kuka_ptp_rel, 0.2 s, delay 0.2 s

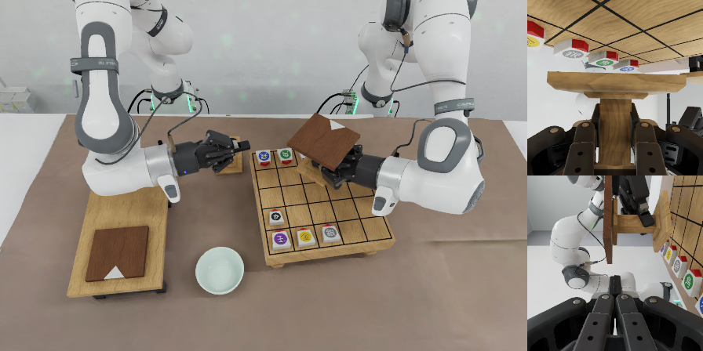R joints -6 20 10 -106 80 82 -37, 529 -88 271, -29 96 1, 0 1 -100, 1. L joints -23 29 14 -85 -62 72 -56, 522 96 214, -56 -74 -38, 81 -59 -3, 27. Camera 1052 -54 873, -59 1 -81, 0 100 2

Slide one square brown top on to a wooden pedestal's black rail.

R: GRIP(0.4)
L: PTP_REL {A1 1.28, A2 -1.05, A3 0.76, A4 -1.82, A5 -0.53, A6 0.64, A7 0.14}
L: GRIP(0.4)
